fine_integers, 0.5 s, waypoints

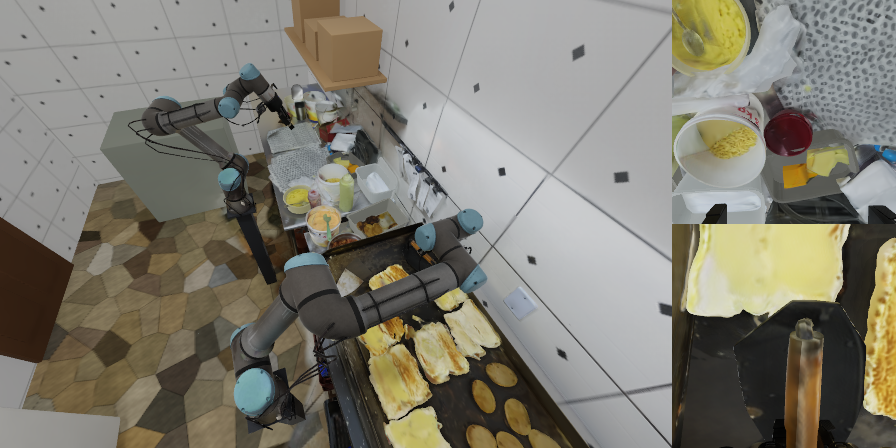R 715 -255 344, -8 30 -95, -97 -24 0, 21. L 380 569 505, 49 0 -87, 1 100 1, 88. Camera 203 -687 1232, 20 59 -78, 95 -32 0
71482,-25481,34367,-23057,18042,3661,2091,38002,56860,50455,179,26273,47,8759

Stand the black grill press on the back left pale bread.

76839,-37431,34046,-19479,21425,3094,0,38002,56861,50456,179,26273,47,8760
